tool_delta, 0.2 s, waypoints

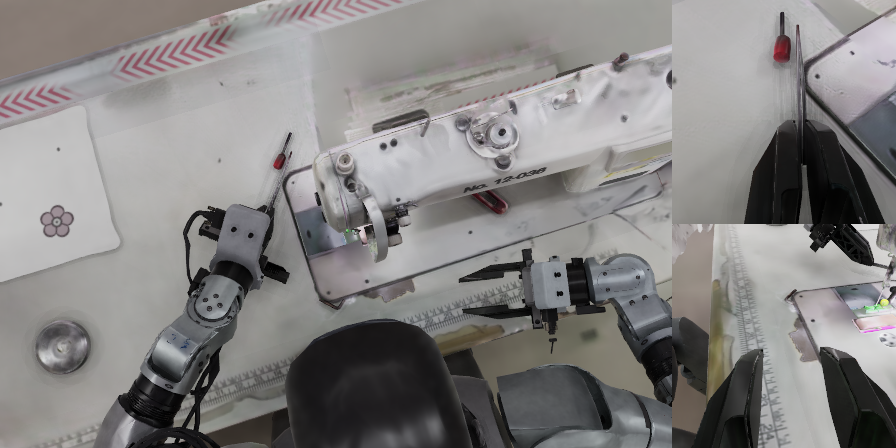R 160 832 51, -96 26 -9, -9 0 100, 30. L -88 878 157, 30 54 78, 93 0 -36, 4. Camera 901, 0 99 16, 100 0 0

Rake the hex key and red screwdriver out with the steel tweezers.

R500500500500500500501 L504501484497502502496
